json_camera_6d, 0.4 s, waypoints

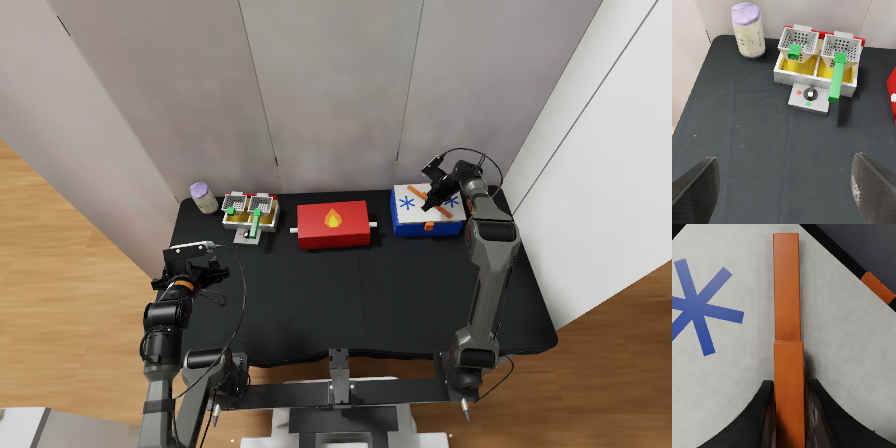R 308 -78 1167, -19 27 94, 70 -63 32, 14. L -327 97 853, -11 -31 95, 99 -15 6, 72. Camera 1042, -3 -55 -83
{"right": {"position": [0.308, -0.078, 1.167], "rotation": [-0.685, -0.725, 0.070, 0.703, -0.633, 0.323], "gripper": 0.014}, "left": {"position": [-0.327, 0.097, 0.853], "rotation": [-0.126, -0.939, -0.321, 0.986, -0.153, 0.060], "gripper": 0.072}}

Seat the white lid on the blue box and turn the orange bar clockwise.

{"right": {"position": [0.309, -0.068, 1.172], "rotation": [-0.686, -0.723, 0.077, 0.702, -0.631, 0.329], "gripper": 0.000}, "left": {"position": [-0.327, 0.097, 0.853], "rotation": [-0.126, -0.938, -0.322, 0.986, -0.153, 0.060], "gripper": 0.073}}
